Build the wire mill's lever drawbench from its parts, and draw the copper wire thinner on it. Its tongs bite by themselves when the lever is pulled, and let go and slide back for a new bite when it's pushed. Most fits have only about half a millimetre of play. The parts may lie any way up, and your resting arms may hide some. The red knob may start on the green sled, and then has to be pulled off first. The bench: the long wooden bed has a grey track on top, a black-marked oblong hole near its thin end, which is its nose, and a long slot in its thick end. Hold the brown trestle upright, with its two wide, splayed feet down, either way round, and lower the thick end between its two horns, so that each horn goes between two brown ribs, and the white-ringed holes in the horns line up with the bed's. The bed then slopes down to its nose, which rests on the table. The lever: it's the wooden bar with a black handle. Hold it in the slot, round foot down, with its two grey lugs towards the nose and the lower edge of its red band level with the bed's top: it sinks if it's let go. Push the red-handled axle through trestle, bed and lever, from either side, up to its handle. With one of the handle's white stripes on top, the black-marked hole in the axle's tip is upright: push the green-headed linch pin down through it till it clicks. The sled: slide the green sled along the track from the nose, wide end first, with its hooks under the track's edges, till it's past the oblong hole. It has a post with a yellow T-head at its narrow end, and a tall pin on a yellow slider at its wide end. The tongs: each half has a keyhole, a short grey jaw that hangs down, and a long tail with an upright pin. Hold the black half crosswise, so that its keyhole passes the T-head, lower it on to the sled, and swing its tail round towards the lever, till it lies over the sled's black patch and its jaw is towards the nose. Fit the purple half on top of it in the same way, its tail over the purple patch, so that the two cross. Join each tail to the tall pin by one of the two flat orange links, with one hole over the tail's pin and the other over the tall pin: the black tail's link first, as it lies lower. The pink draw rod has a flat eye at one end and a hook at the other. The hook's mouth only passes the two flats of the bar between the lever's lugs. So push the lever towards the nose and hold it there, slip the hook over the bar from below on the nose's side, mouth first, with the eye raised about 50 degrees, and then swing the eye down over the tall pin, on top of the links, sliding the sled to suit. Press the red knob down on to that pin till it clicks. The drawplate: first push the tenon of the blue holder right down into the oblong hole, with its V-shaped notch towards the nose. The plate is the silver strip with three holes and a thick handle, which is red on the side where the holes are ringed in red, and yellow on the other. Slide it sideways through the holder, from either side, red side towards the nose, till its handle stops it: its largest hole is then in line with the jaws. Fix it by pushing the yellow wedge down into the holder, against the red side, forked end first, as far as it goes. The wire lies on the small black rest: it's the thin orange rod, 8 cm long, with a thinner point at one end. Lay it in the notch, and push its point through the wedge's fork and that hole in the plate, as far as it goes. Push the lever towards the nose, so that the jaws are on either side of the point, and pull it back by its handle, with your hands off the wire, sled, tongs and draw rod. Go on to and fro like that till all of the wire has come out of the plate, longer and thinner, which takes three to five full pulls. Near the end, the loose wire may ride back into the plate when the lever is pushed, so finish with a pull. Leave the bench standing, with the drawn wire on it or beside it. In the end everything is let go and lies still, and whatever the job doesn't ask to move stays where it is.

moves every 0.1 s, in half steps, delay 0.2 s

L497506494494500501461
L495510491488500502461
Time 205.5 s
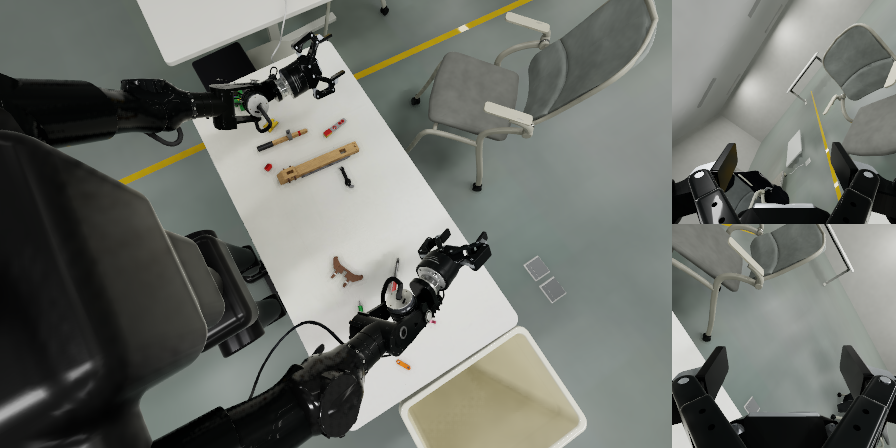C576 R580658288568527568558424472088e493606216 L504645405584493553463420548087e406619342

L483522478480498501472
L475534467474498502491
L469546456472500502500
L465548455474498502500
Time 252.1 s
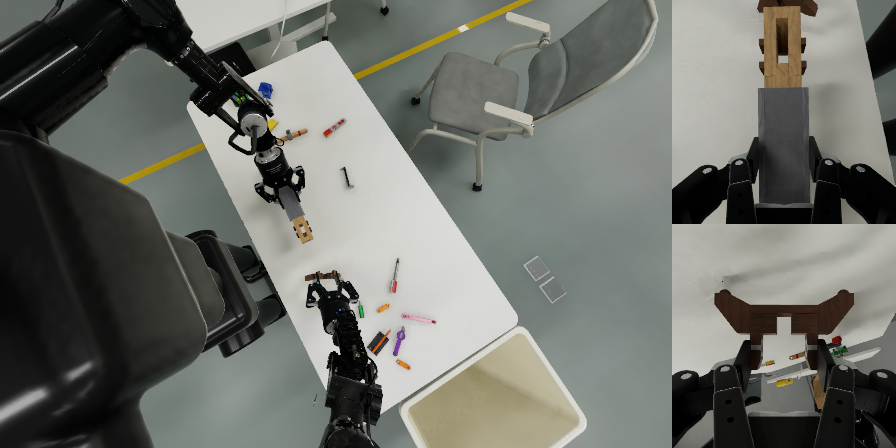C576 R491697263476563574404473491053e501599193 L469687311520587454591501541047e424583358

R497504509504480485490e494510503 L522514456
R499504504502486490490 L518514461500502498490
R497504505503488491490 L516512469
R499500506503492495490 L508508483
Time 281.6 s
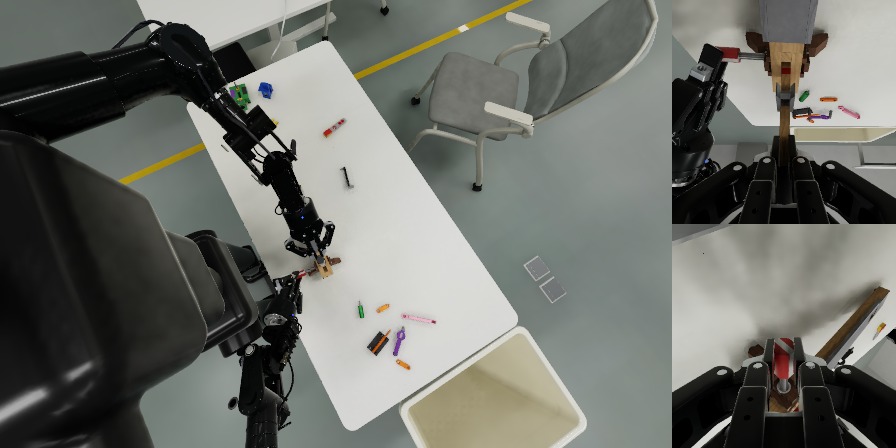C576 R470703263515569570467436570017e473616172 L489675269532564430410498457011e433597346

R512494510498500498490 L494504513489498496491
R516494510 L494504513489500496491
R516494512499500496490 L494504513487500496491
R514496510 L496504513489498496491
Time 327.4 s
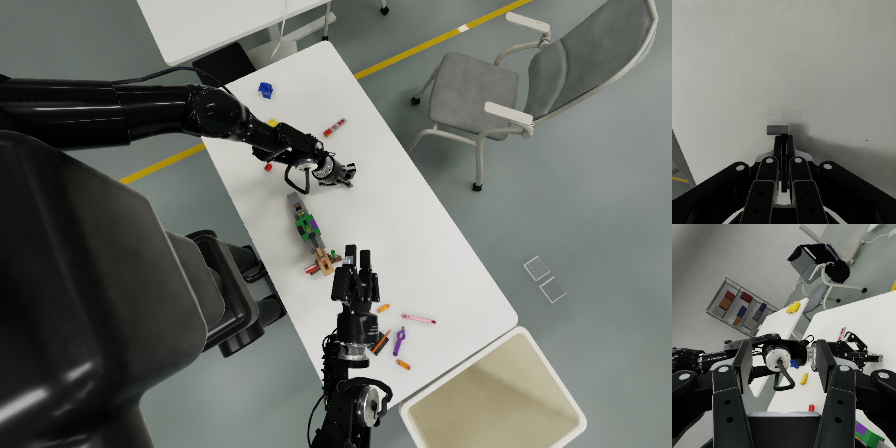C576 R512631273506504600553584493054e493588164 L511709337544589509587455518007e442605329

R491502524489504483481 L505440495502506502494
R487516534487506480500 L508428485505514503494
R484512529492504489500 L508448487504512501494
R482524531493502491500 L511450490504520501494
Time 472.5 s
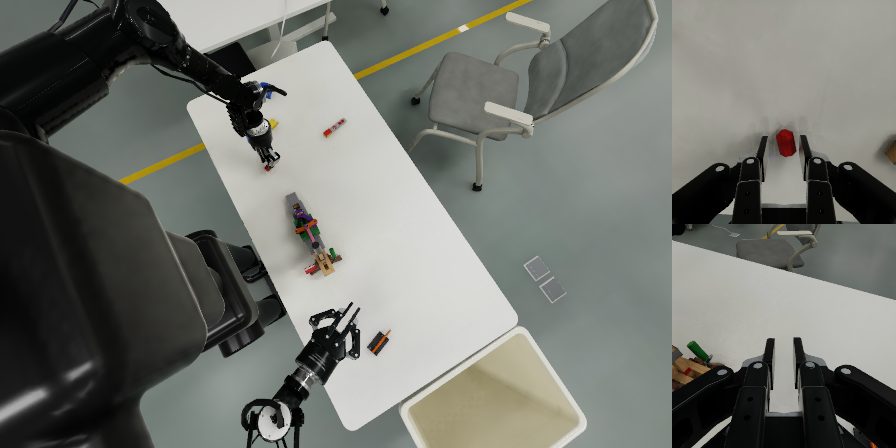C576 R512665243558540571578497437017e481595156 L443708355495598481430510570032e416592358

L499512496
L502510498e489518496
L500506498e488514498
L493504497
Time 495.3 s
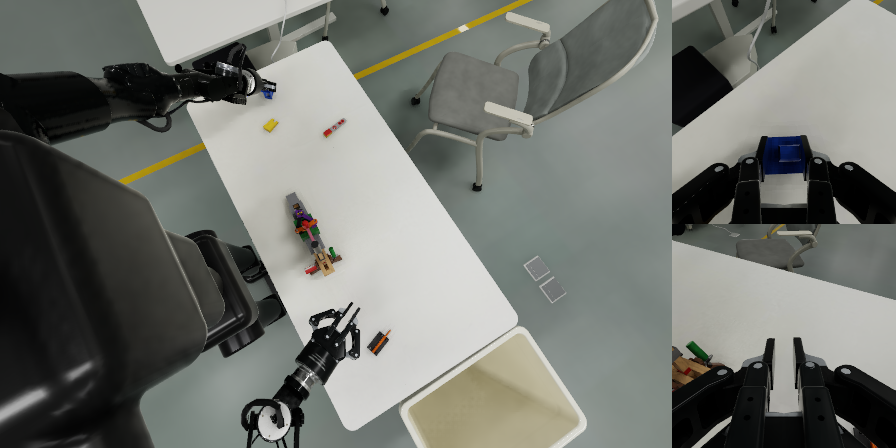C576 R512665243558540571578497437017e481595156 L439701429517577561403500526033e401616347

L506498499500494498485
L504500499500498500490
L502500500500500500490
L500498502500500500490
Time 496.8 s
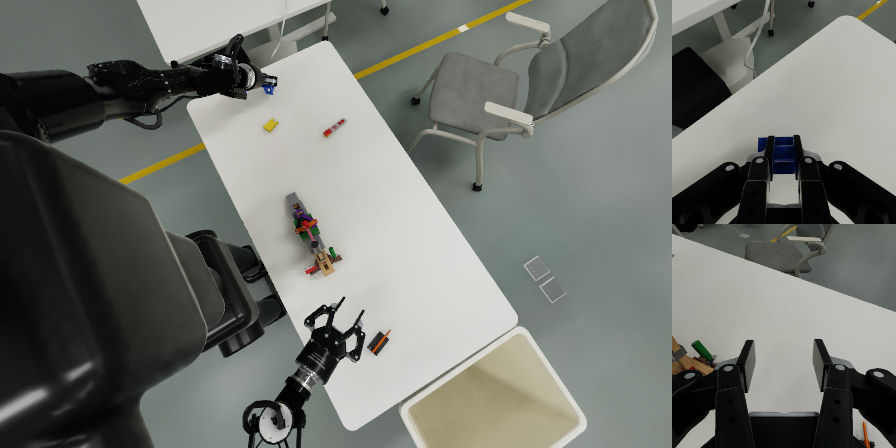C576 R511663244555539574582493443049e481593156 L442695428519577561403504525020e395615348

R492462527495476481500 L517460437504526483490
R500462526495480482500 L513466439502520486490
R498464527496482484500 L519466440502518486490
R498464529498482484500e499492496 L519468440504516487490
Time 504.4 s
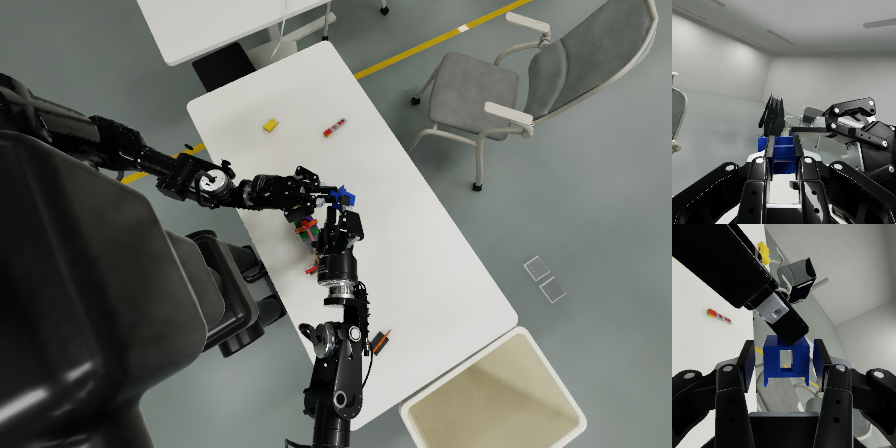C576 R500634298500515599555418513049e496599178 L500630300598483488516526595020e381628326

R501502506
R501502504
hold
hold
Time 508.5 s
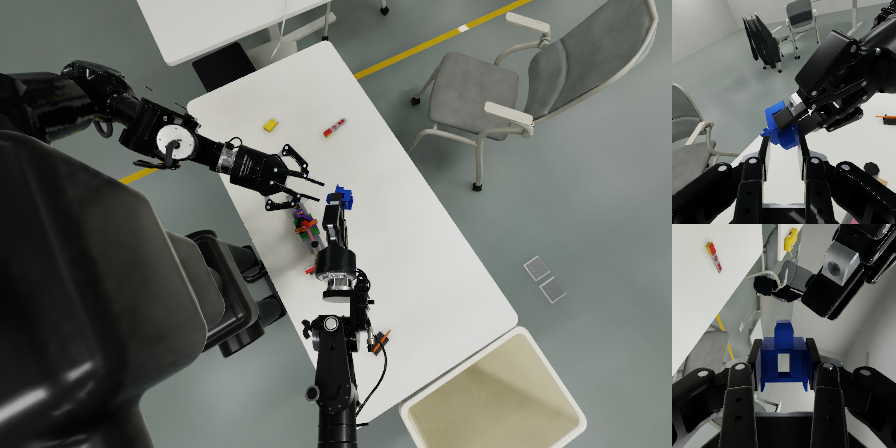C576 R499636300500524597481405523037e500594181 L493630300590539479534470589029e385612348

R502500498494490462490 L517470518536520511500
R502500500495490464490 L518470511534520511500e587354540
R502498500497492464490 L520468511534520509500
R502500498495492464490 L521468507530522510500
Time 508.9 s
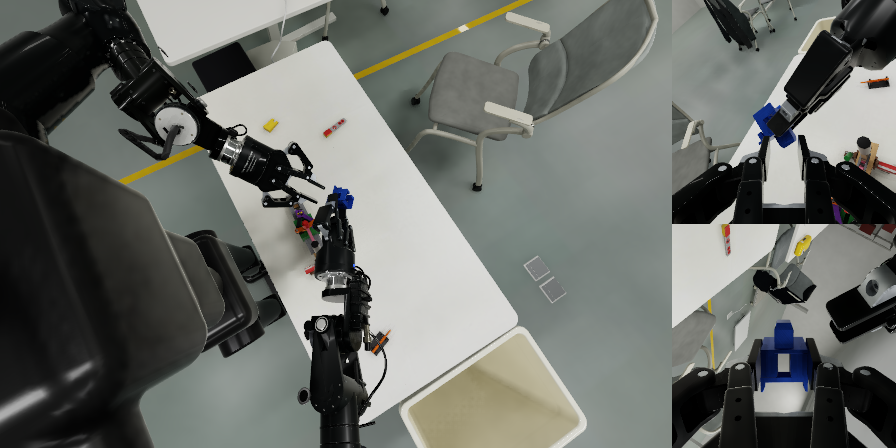C576 R499637300501527596455414524037e502591182 L493629299579556475552461576029e402590362

R502500498495490464490 L517474506528524512500
R502498500495490464490 L517476506528524512500
R502500500495490464490 L515480504526526512500
R502498500495490464490 L514480500524528513500
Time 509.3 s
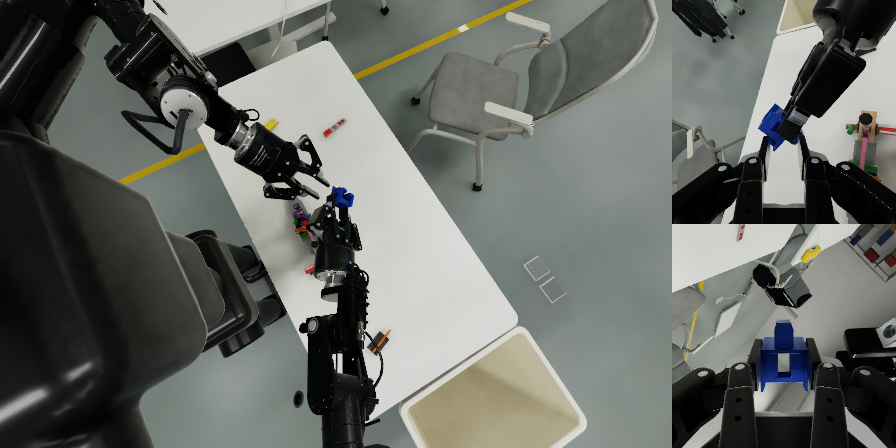C576 R499637299502530595432430523037e503588183 L495627300568569475567455558029e414568362

R502498500495490464490 L512484500520526513500
R502498500497490464490 L512488498520526513500e533426463
R502498500497490464490 L510492499518524511500e530426459
R500500498495488464490 L512486498516522510500
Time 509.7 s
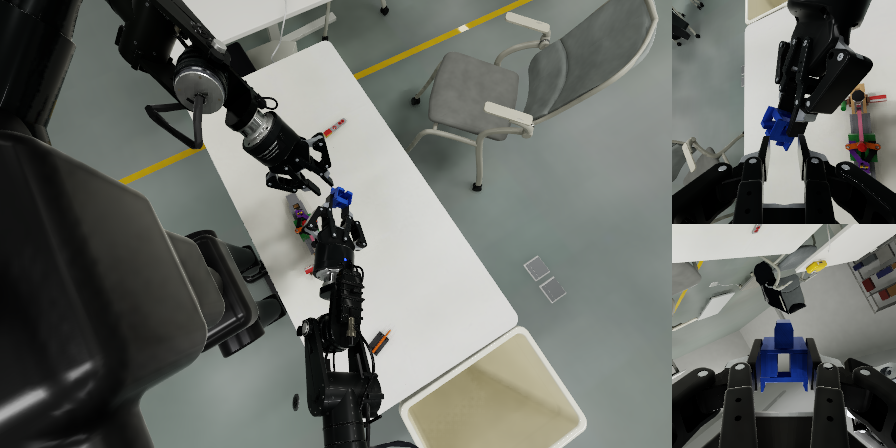C576 R499638299502533594417448520037e505586184 L496625300556579475580455539029e419556359

R500498500495488464490 L510490499514520510500
R502500500495488464490 L508494497511518508500
R500498500495488464490 L504498497509516507500e519460465
R498498500495488464490 L502500498507514507500e517458463
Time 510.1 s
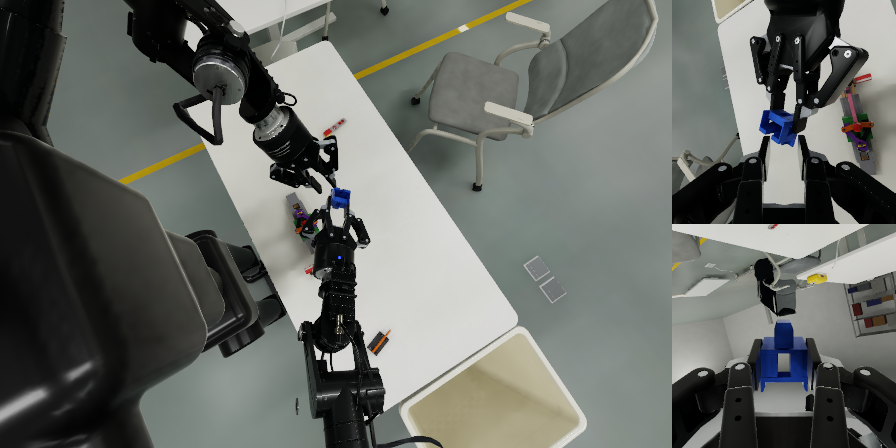C576 R500638299504536593404476513037e506583186 L497625300543587476590461520029e425545351

R498498500495488466490 L506494499509512505500
R498500500493488467490 L506496497507510503500
R498498502493488465490 L502498498503506504500
R498496502495486464490 L500500498502504502500e505478479
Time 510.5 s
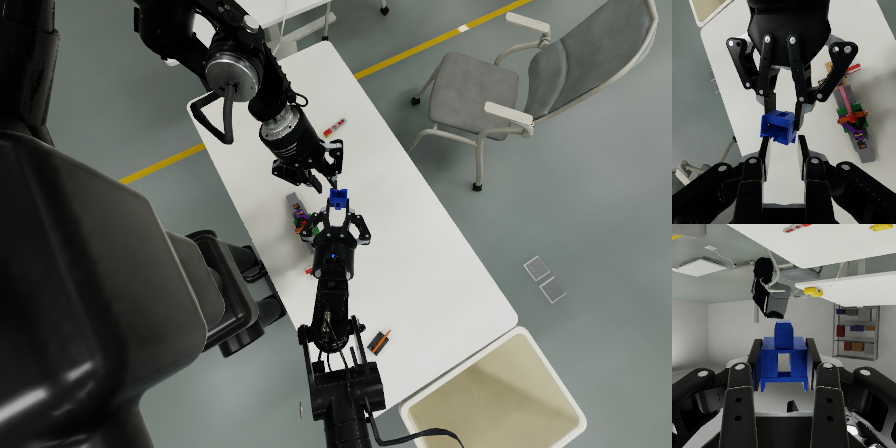C576 R500639299505539592400502505037e507580188 L497625299537590477593464510029e428539346

R498498500495486466490 Le505474477
R500500500495486466490 L502496500
R498498502497492480490 L502496498
hold
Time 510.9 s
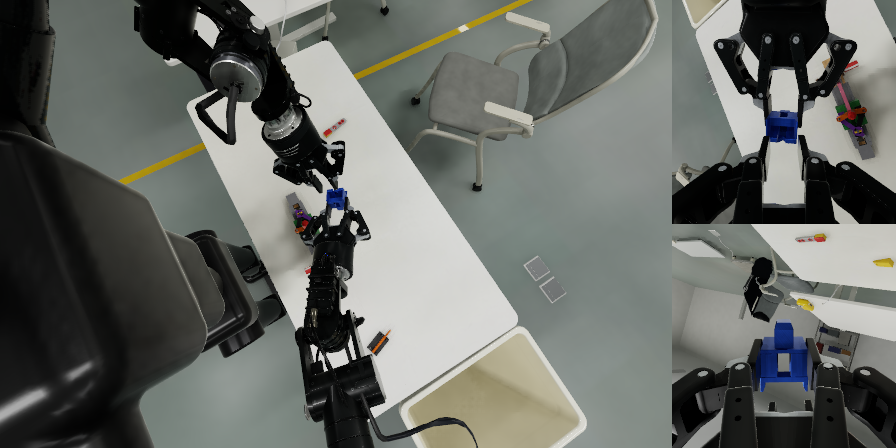C576 R501639299507541591404527495037e508577190 L497625299536591477593465507029e429536343

hold
hold
hold
hold
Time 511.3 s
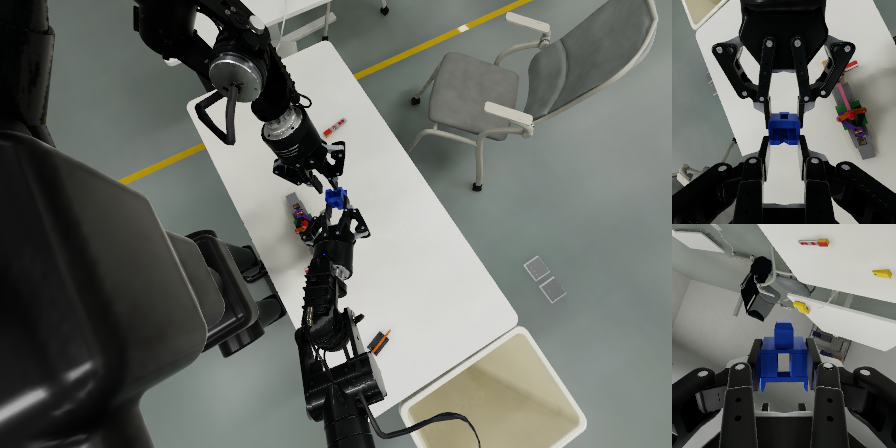C576 R501639299507542591406533492037e508576190 L497625299535591477593465507029e429536343

L502506500500500502519
L502512498500500502519
L501516496498500502513
L504516497
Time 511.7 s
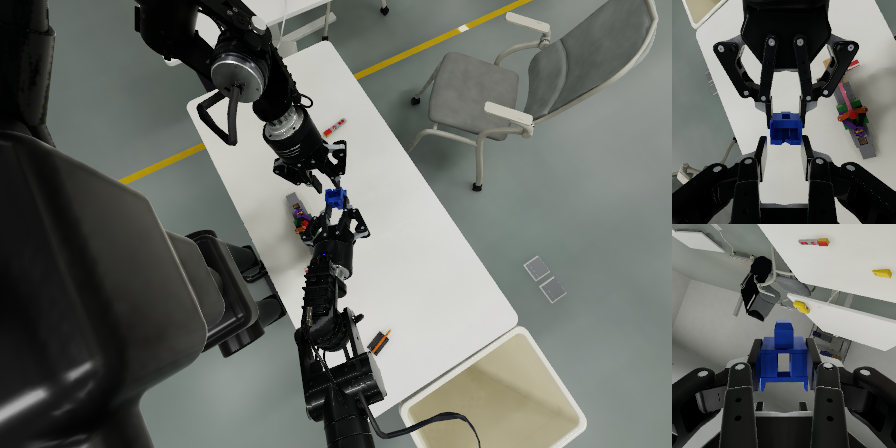C576 R500639299507542591406533492037e508576190 L498625299535591478594465507041e429536342

L504516497e513492480
L504516497e513488476
L505510495
L505510495
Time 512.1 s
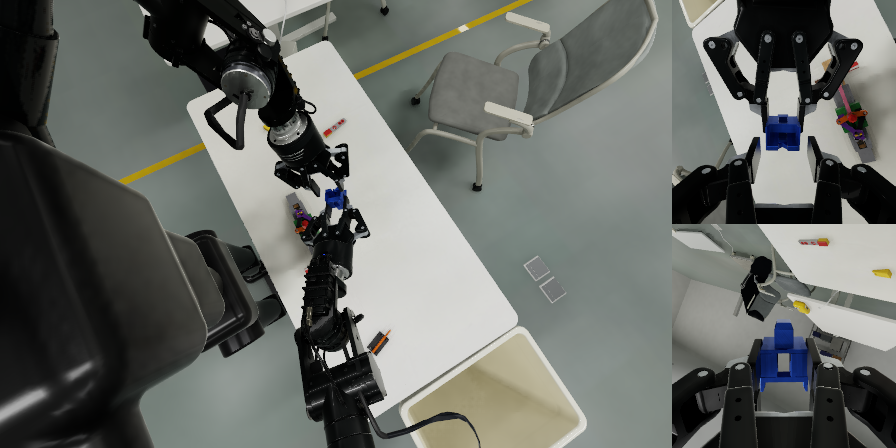C576 R500639299507542591406533492037e508576190 L498628299534591477594467508048e431536341

L506514497
L504516497
L504512497
L504510497e510494484
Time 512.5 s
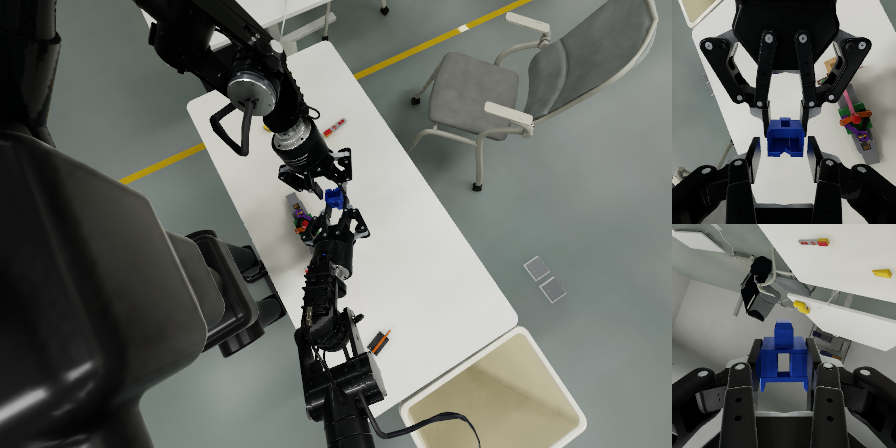C576 R500639299507542591406533492037e508576190 L500630298535591477594466507048e433536339

L502506498e506492485
hold
hold
hold
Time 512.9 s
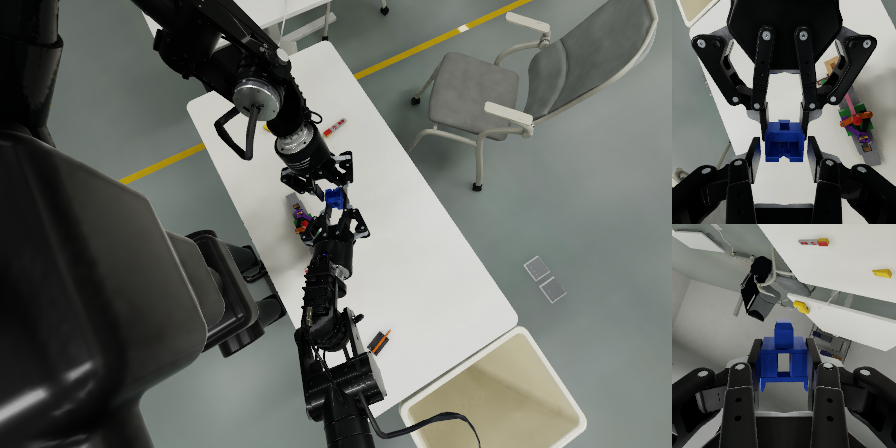C576 R500639299507542591406533492037e508576190 L500632298534591477594466507048e435536337

L500500500500498500476
L500500500500498500476
L498500500500500500484
L500500500500500500489
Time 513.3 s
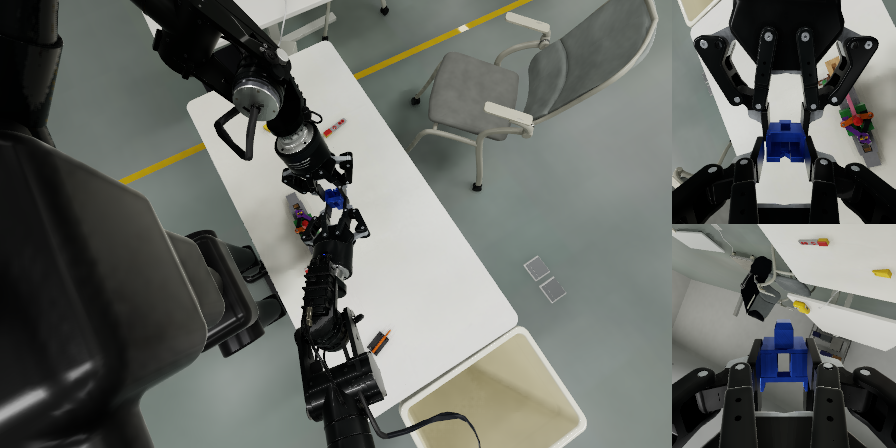C576 R501639299507542591406533492037e508576190 L500632297535591477594466508039e435536337

L500500500500500500489
L500500500500500500489
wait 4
R500500500500500500514
R500500500500500500510
R500500500500500500507
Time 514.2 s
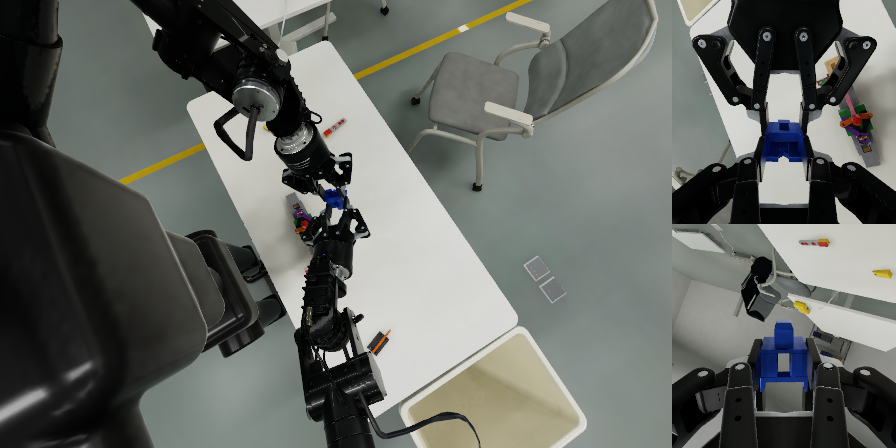C576 R501639299507542591406533492037e508576190 L500632297535591477594466508036e435536337

hold
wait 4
R499492482
R499486466
R504486457501504508500 L493494505499496504490
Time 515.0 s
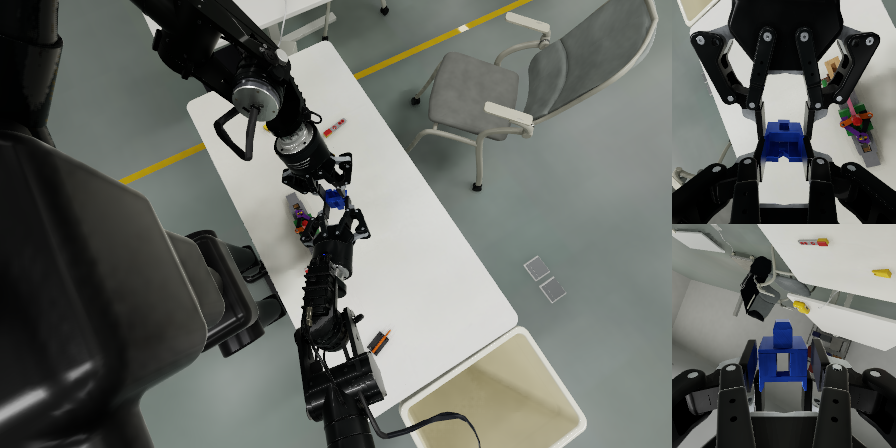C576 R500638298507542591406532492046e508576190 L500632297535591477594466508036e435536337

R504486457502504514500 L485488508497490509490
R502494461502506524500 L467498523498484512490
R505500465503510532500 L450514534498482514490e479488509
R506502473502510530500 L445534537498482514490e486496512
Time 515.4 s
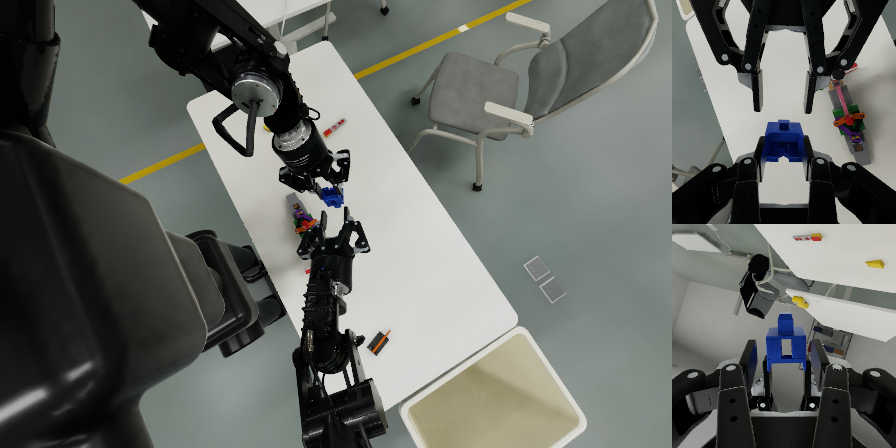C576 R499635291504541591403525493046e507573183 L498631299532592478595470512036e434535337

R507504477502508526500 L454542531498486512490
R507504479502506524500 L454548529498488512490
R507508477502506524500 L456556527498488510490
R507508479501506522500 L459562524500490510490
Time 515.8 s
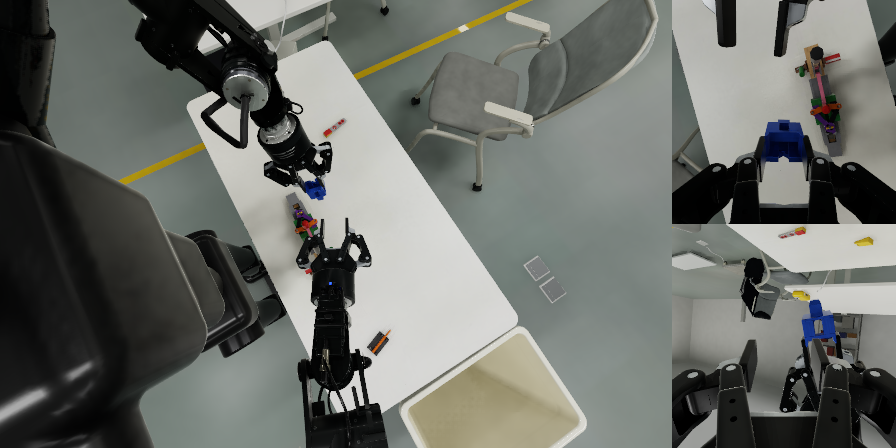C576 R498635286500540592400504498046e505573177 L488638305525595480595479523036e431536340

R507508479499508522500 L459564522500490512490
R507508479500508524500 L463566520500490510490
R507510479502506524500 L464568518500490510490
R509510478501506522500 L464570516500492510490
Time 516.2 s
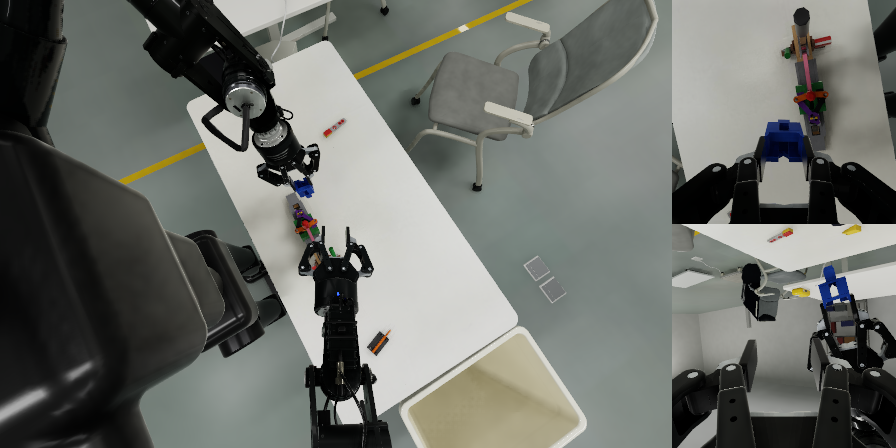C576 R498636283497539592401486502046e504573174 L481650310521596481594485530036e433541343

R509512478500506524500 L470570513500492510490
R509512478500506524500 L471572510500492510490
R507512479499506522500 L475566508500494510490
R507514477500508526500 L477568508500494510490
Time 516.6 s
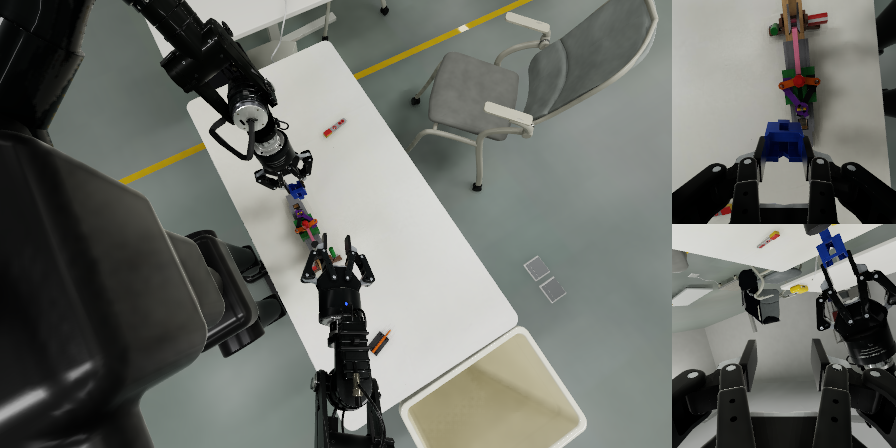C576 R499638279493537593405469505046e502573172 L476663314517597482593491536036e436550345

R508518474499508531500 L481572507501492508490
R507516481497506521500 L482554503501494506490
R507514481497506523500 L482550501499496508490e507546505
R505516477499506531500 L486556504499494508490e507554503
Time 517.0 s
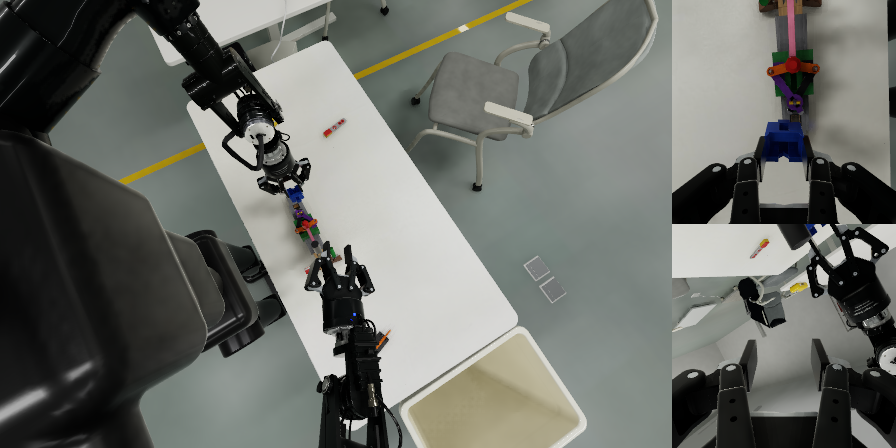C576 R499640275490535593413451509046e501575170 L472676315513598483591495540036e440559346

R508522473497506535500 L484560502501494508490
R508522474497508535500 L488552498501496508490
R509522476497508535500 L491540497501496506490
R505522477497506537500 L492534499501496504490
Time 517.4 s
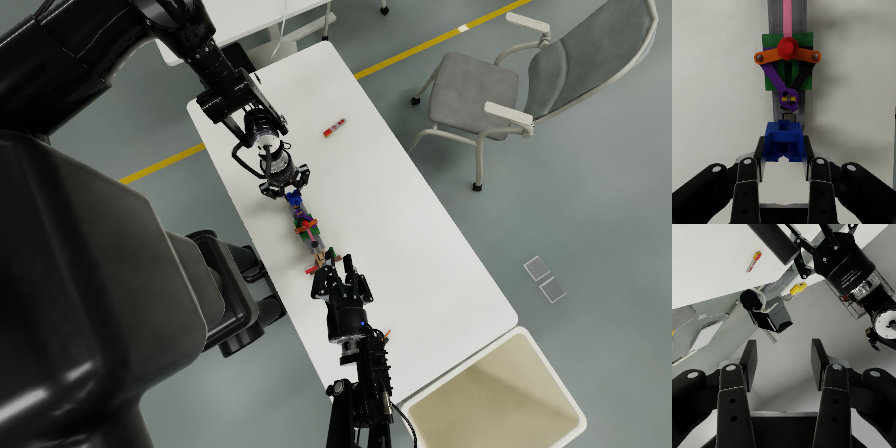C576 R499642271486534593425435512046e501576169 L471685316509598484590498543036e441568346

R505520479497506535500 L492524499
R503520479495506535500 L494516499501498504490
R503520481495506535500 L496508501
R503518481495506535500e468548475 L496504501
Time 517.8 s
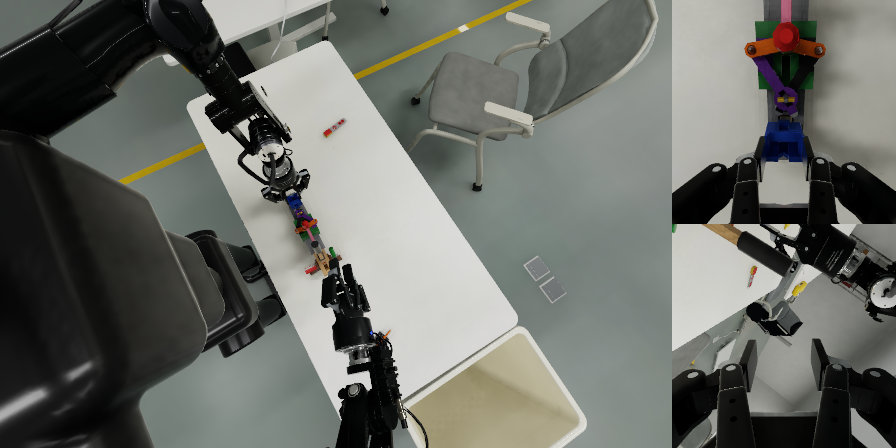C576 R500646266481531593447417517046e500579169 L470692316507599485589501545036e443573344

R502514486497504523500
R500520484495506523500
R500514488496504527500
R502510490497504521500
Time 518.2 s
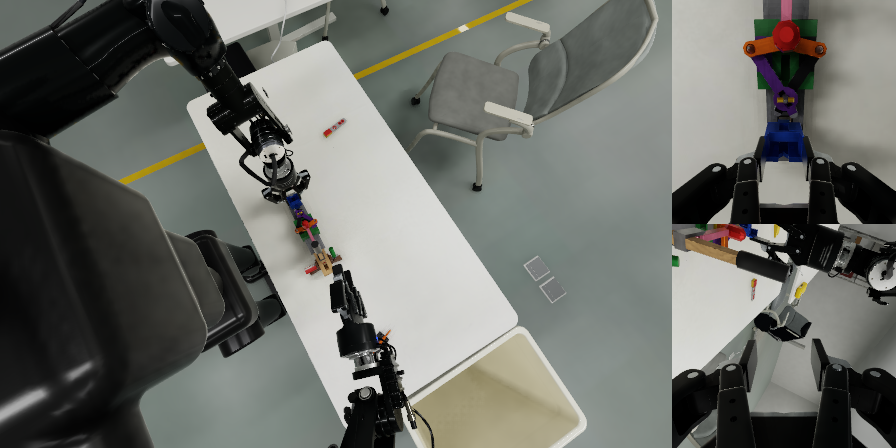C576 R501648264478529593466408521046e496586166 L470692316507599485589501545036e443574344

R500514490496504525500
R500512490495504531500
R501508492497504523500
R501508492495504523500
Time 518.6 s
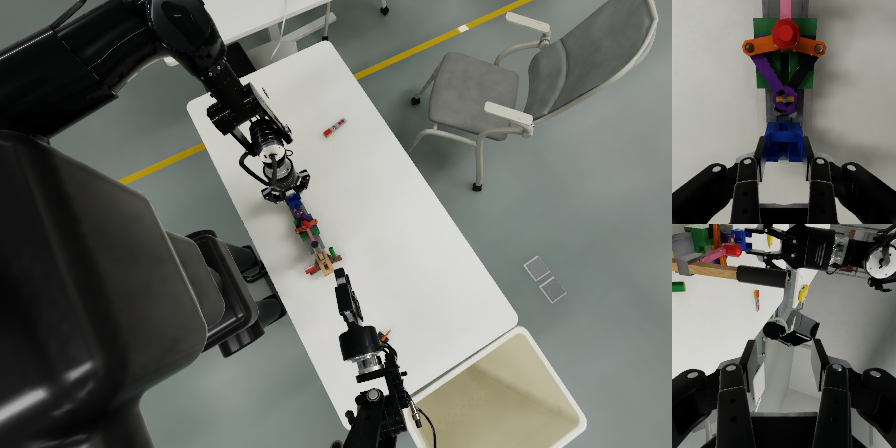C576 R501650262474528593484404524046e493590165 L469692316506599485589501545036e443574344

R501508492493504531500
R501506496495502521500
hold
hold
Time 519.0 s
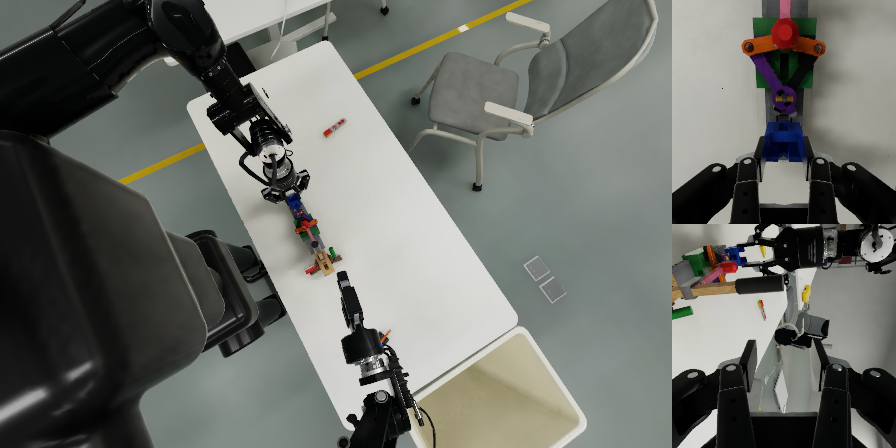C576 R501651260472526592502404528046e492593166 L469693316506599485589501545036e443574344

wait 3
L500502500502502502490
L500506498
L502506498
L502506500
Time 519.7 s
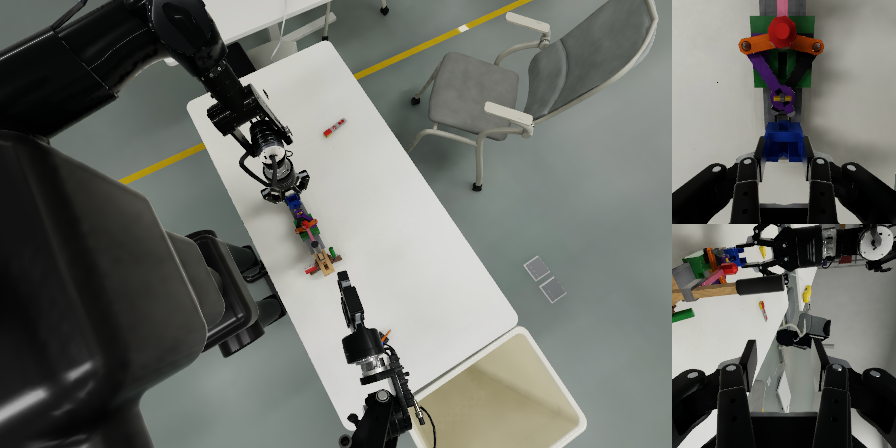C576 R501651260471526592504404528046e492593166 L469693316505599485589502545036e443574344

L502506500
L502508500
L500508500
L500510500
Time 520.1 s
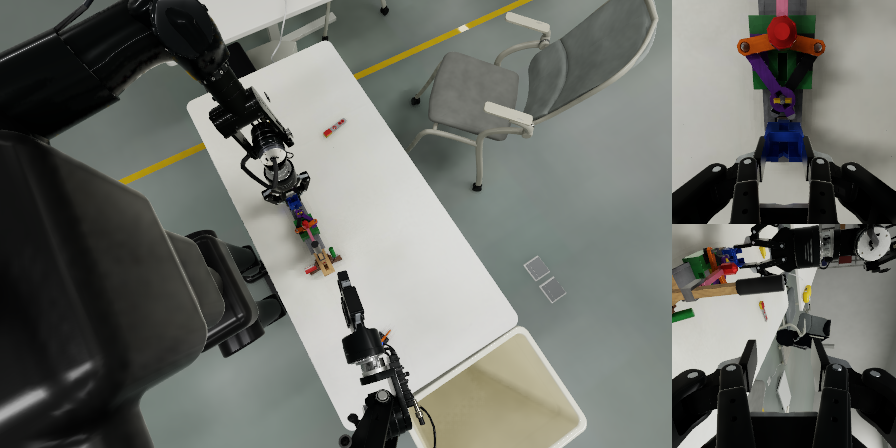C576 R501651260471526592504404528046e492593166 L469694316505599486589502545036e444575343

L500512498
L500512498
L500512498e493516505
L500508500e493516507
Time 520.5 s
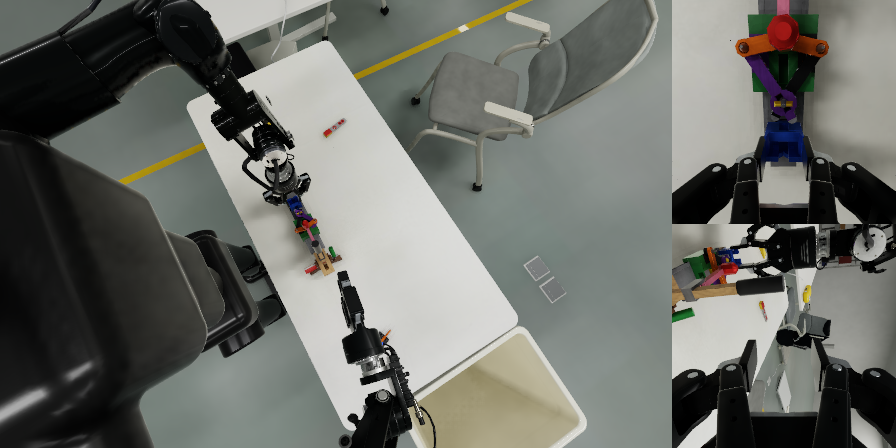C576 R501651260471526592504404528046e492593166 L469696315505599486589502545036e444577343

L500506500
L500504500
L500506500
L500506500
